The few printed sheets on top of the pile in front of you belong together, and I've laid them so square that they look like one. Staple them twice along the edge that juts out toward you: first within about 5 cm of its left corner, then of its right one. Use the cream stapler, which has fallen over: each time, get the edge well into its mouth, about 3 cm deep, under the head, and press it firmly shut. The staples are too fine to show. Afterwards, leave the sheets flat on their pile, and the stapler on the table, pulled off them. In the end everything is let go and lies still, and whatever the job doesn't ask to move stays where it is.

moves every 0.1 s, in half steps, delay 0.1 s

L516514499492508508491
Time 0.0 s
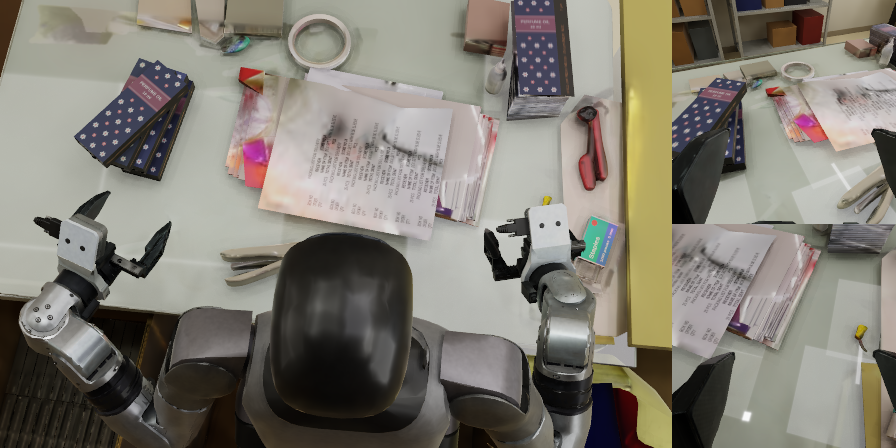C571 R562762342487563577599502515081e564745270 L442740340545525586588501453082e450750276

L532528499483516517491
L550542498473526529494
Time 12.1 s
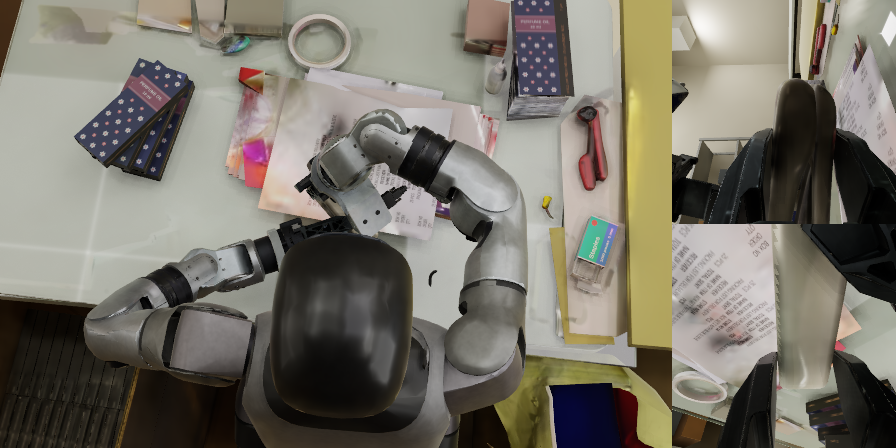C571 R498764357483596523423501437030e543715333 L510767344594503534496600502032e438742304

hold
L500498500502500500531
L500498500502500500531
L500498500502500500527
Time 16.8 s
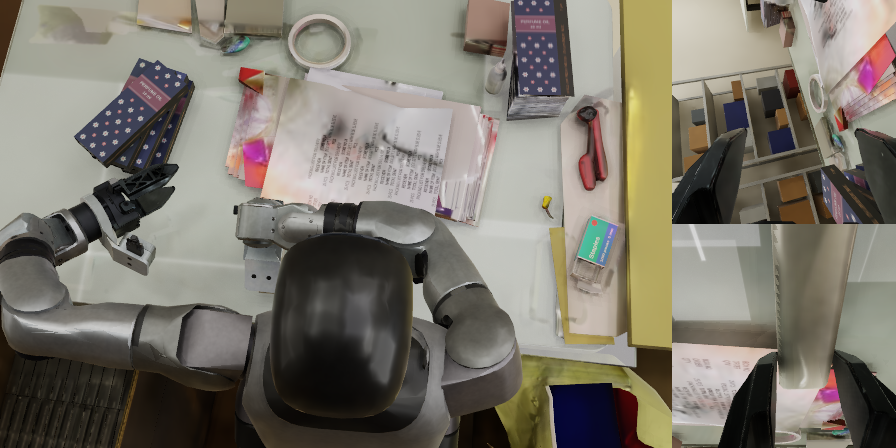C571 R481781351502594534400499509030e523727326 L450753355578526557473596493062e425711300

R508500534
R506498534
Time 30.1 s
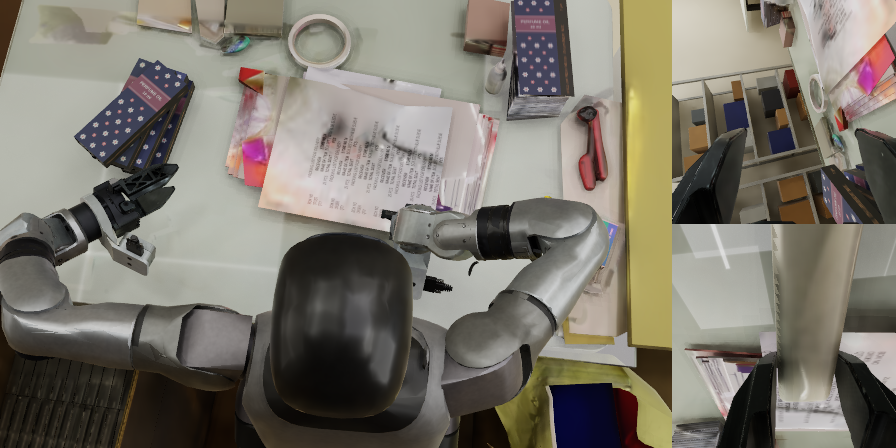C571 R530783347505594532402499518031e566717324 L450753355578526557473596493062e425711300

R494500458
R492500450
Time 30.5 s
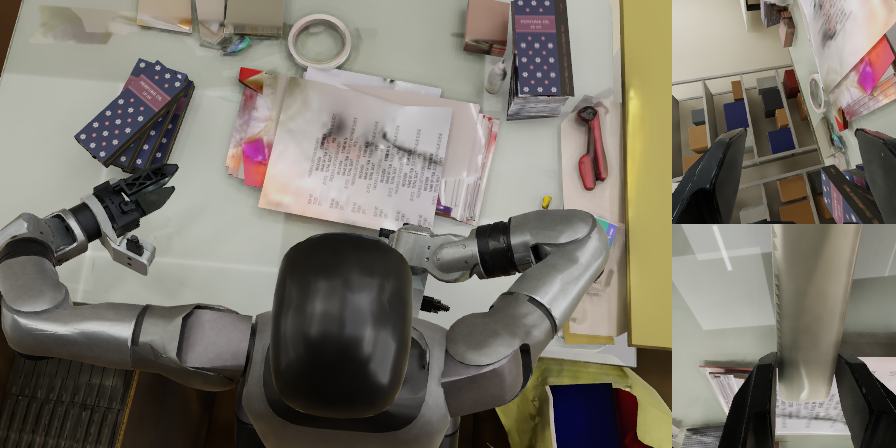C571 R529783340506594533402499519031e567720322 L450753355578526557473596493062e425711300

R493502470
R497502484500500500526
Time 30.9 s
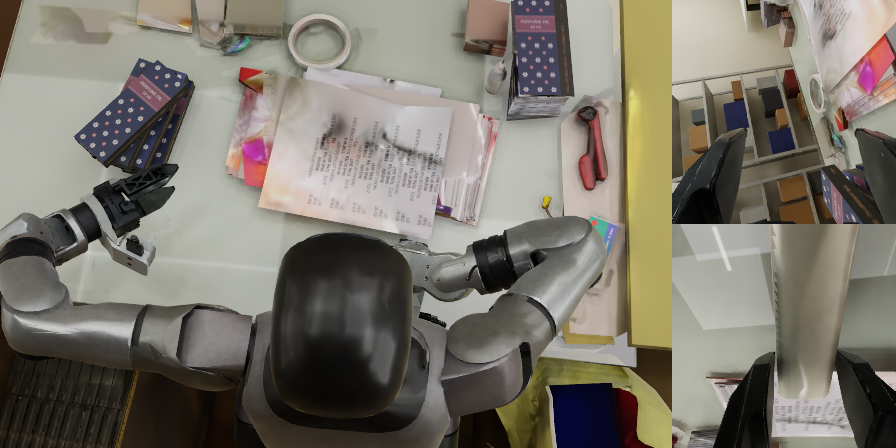C571 R528783336505594534402499519042e567722321 L450753355578526557473596493062e425711300

R500502494498498498505
R500504496
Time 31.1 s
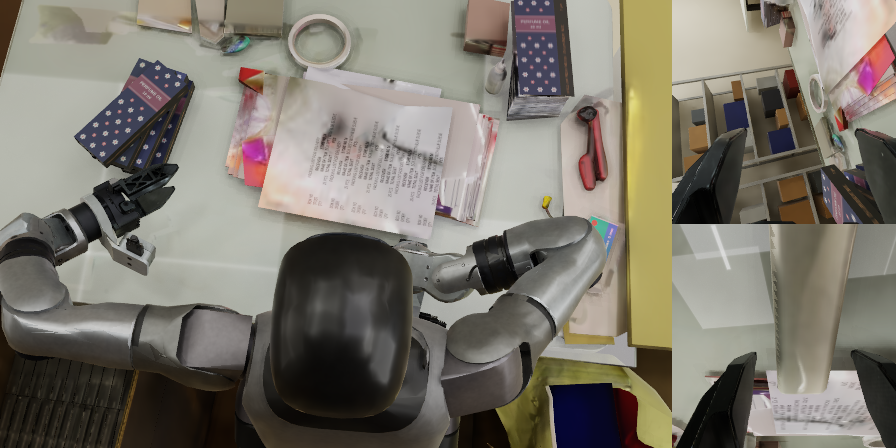C571 R528783336505594534402499519056e567722321 L450753355578526557473596493062e425711300

R500502496
R500502496
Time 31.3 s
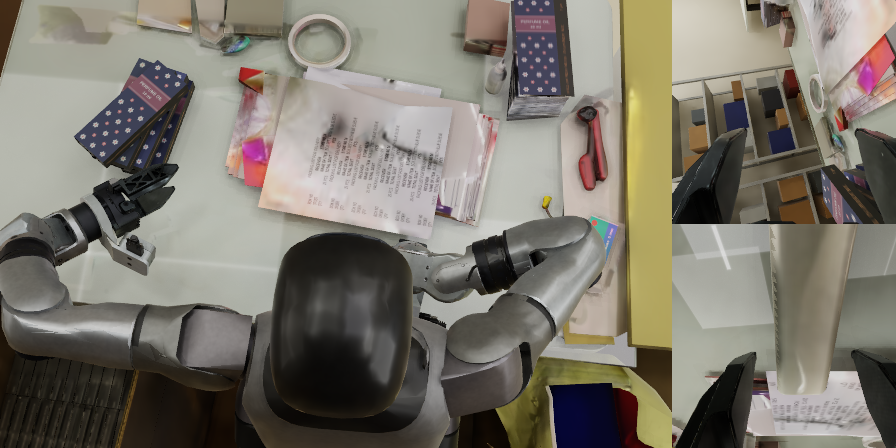C571 R528783336505594534402499519056e567722322 L450753355578526557473596493062e425711300

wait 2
R502484498
R502466500
R502440502496500502500
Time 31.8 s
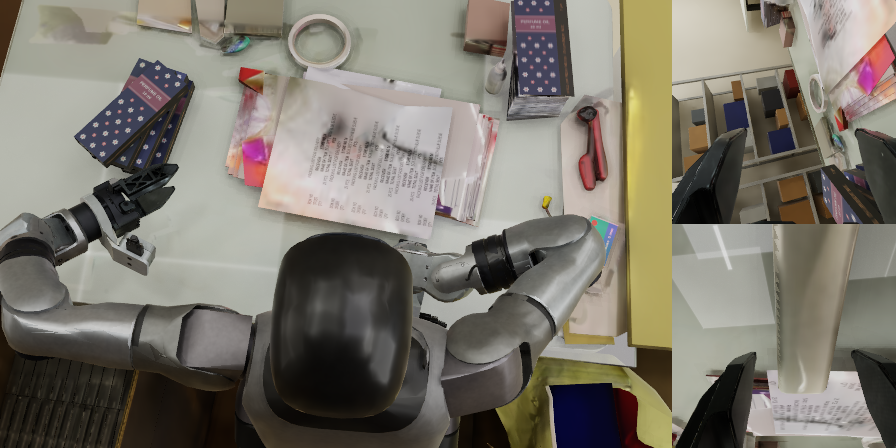C571 R528782336506594533402500518056e567721322 L450753355578526557473596493062e425711300

R504426504492498504500
R513422511476492509500
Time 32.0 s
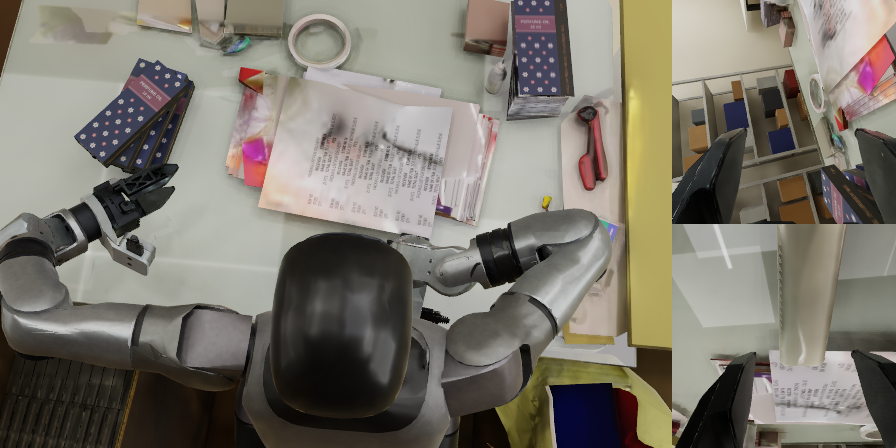C571 R529776337506594533402500518056e568717322 L450753355578526557473596493062e425711300

R519424517463486516500
R517442513461488516500
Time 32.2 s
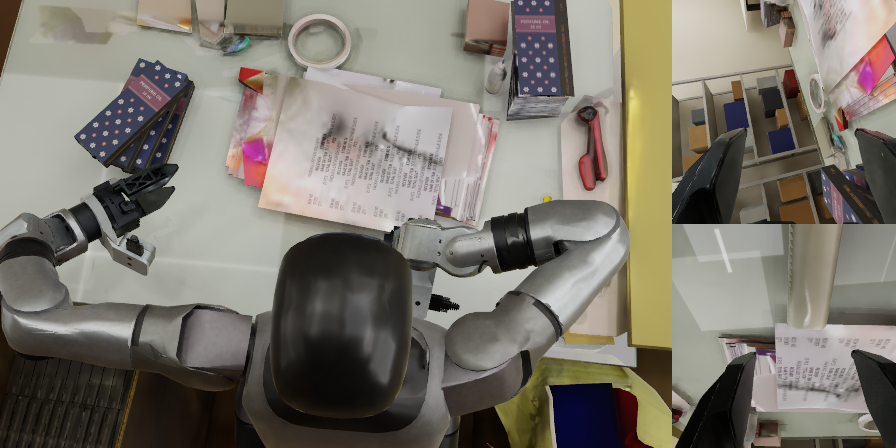C571 R531769339504596528401500516056e571709321 L450753355578526557473596493062e425711300

R506460504467490516500
R500480500480494511500
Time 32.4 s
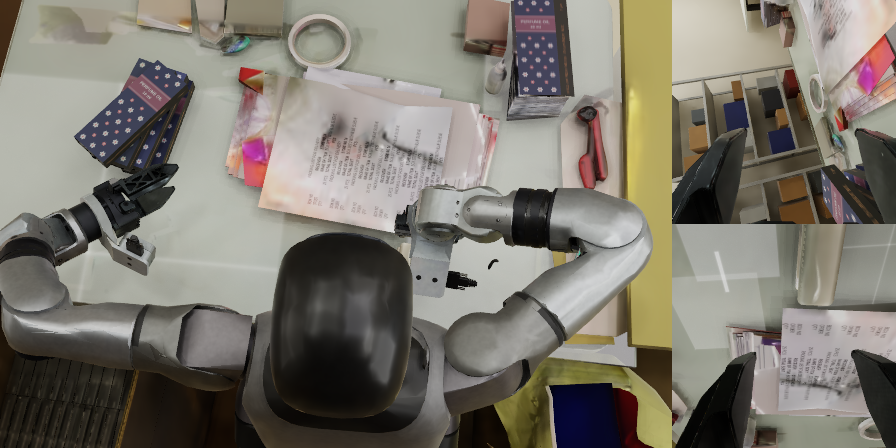C571 R533764340499599517401497513056e573702319 L450753355578526557473596493062e425711300

R502488504492498506500
R498494504
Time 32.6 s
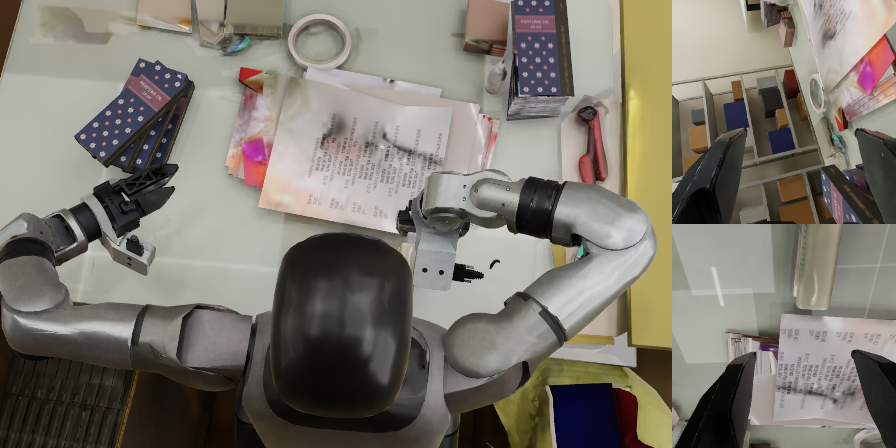C571 R533763340497599511401496511056e573701319 L450753355578526557473596493062e425711300

R498496506
R498496506
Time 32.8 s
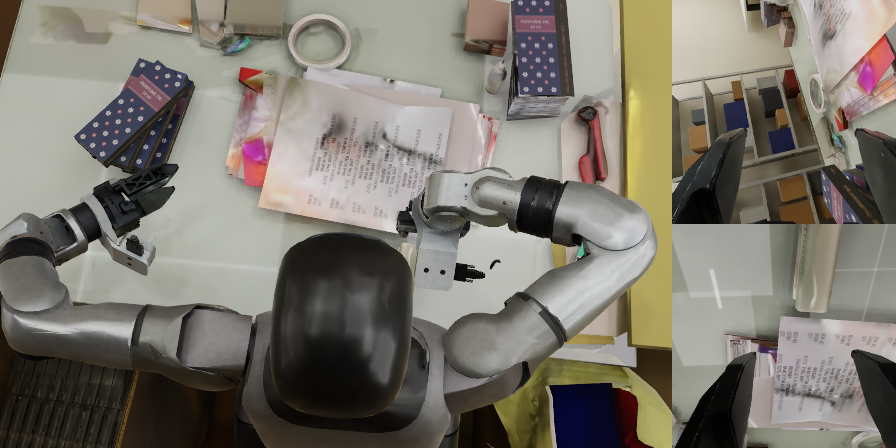C571 R533763339496599510401495510056e574701318 L450753355578526557473596493062e425711300

R498496506
R500496504
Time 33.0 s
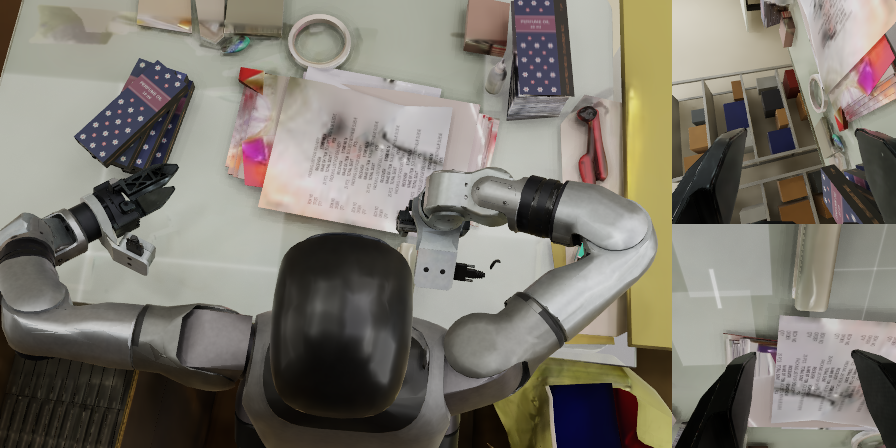C571 R533763340496599511401495510056e574701318 L450753355578526557473596493062e425711300

R500498504
hold
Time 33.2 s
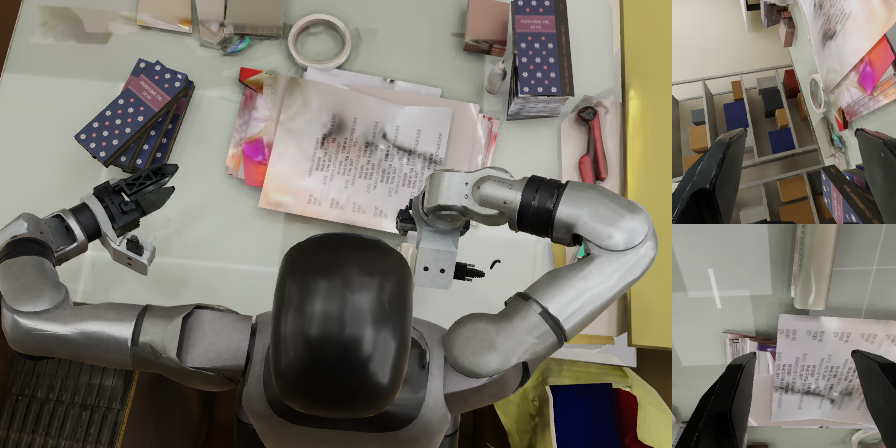C571 R533763340496599511401494511056e574701318 L450753355578526557473596493062e425711300

hold
hold
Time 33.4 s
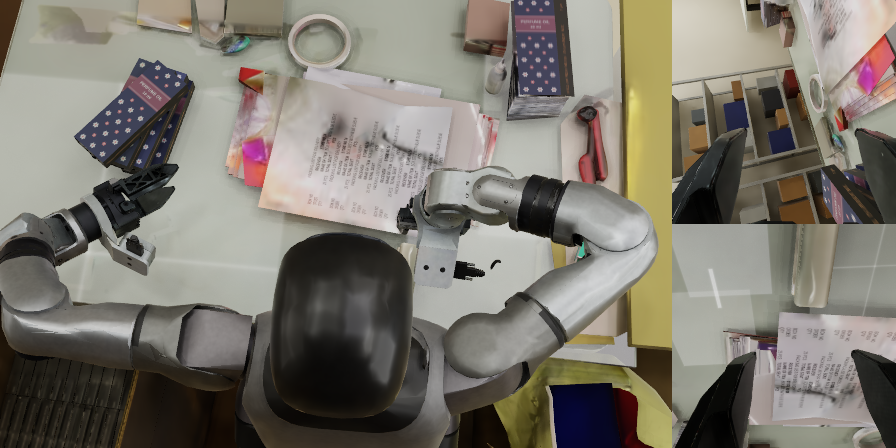C571 R533763340496599511401494511056e574701318 L450753355578526557473596493062e425711300

hold
hold
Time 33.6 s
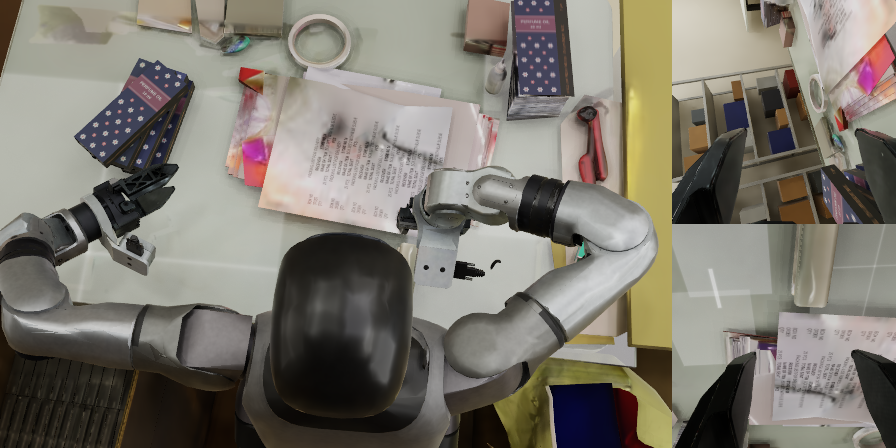C571 R533763340496599511401494511056e574701318 L450753355578526557473596493062e425711300

hold
hold
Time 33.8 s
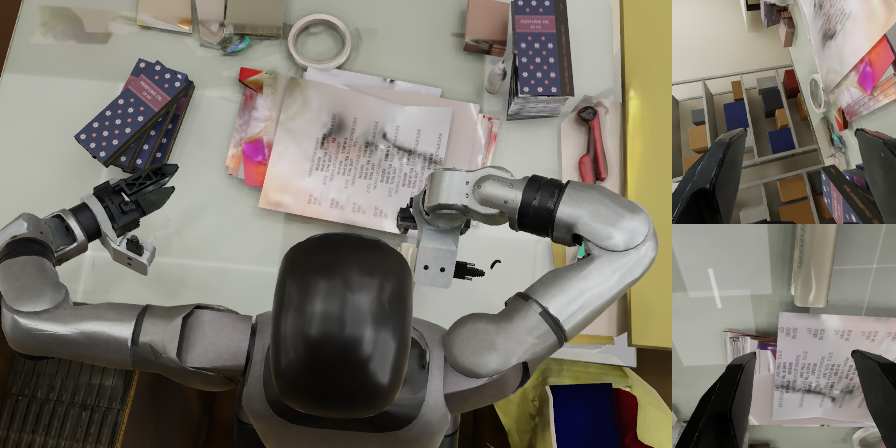C571 R533763340496599511401494511056e574701318 L450753355578526557473596493062e425711300

hold
hold
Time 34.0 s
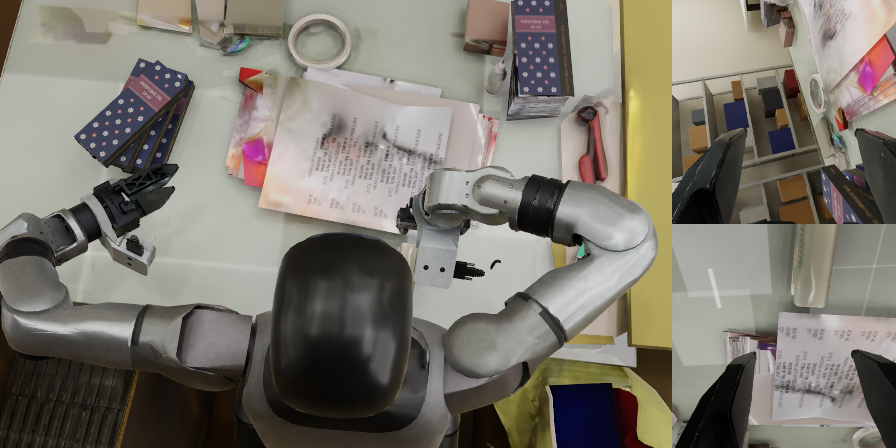C571 R533763340496599511401494511056e574701318 L450753355578526557473596493062e425711300

hold
hold
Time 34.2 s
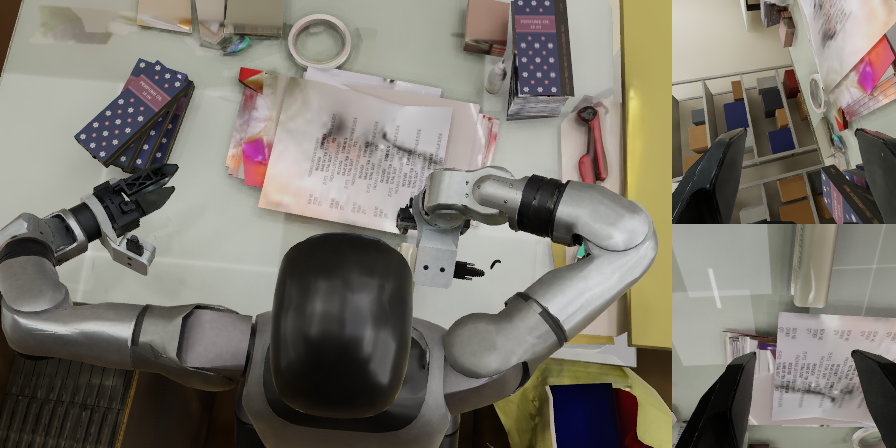C571 R533763340496599511401494511056e574701318 L450753355578526557473596493062e425711300

hold
hold
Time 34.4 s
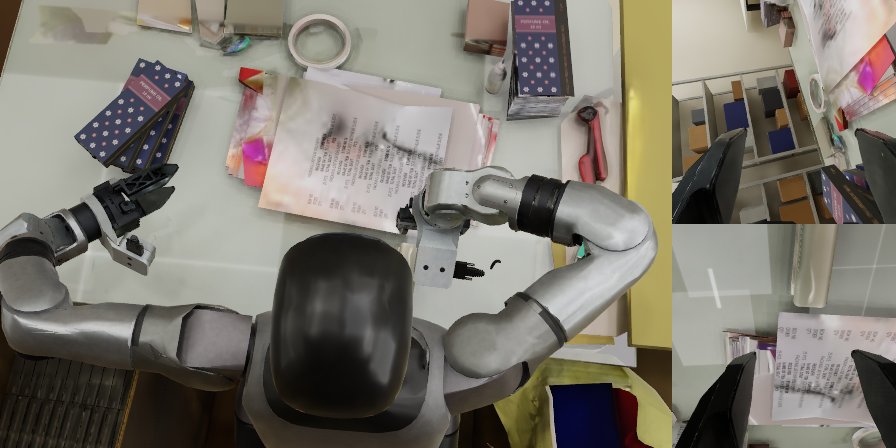C571 R533763340496599511401494511056e574701318 L450753355578526557473596493062e425711300

hold
hold
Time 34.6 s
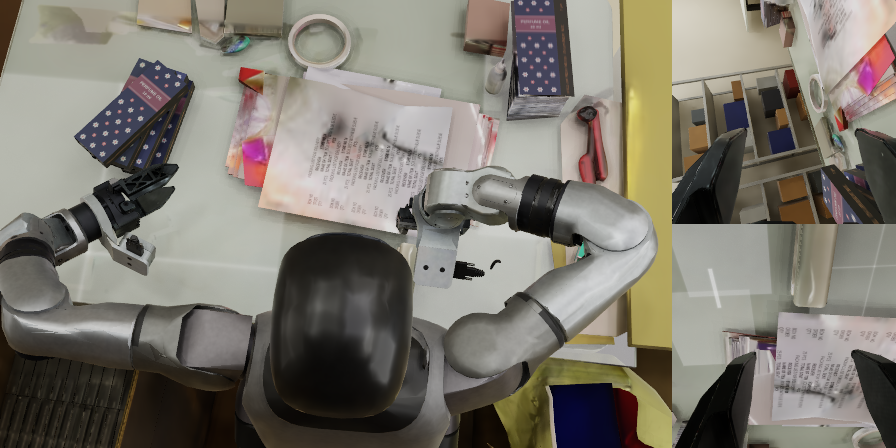C571 R533763340496599511401494511056e574701318 L450753355578526557473596493062e425711300

done
